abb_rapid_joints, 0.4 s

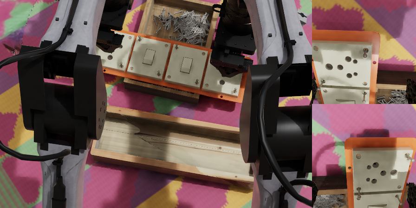R joints 3 124 109 -80 -1 105, 396 -125 88, -10 1 -99, -97 23 10, 92. L joints -9 137 129 -86 0 -86, 444 83 86, -6 1 -100, 97 -23 -6, 93. Camera -6 0 922, 34 1 -94, 0 -100 -1
T_ROB_R: MoveAbsJ [2.6,124.1,108.5,-79.8,-1.0,105.5], vmax, fine, tool0;
T_ROB_R: g_MoveTo 92.4;
T_ROB_L: MoveAbsJ [-8.9,136.9,129.4,-85.9,0.2,-85.6], vmax, fine, tool0;
T_ROB_L: g_MoveTo 93.1;

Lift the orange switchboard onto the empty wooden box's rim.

T_ROB_R: MoveAbsJ [2.6,124.6,105.4,-79.7,-1.0,105.0], vmax, fine, tool0;
T_ROB_R: g_MoveTo 93.7;
T_ROB_L: MoveAbsJ [-8.8,137.5,126.7,-86.1,0.3,-85.6], vmax, fine, tool0;
T_ROB_L: g_MoveTo 94.0;
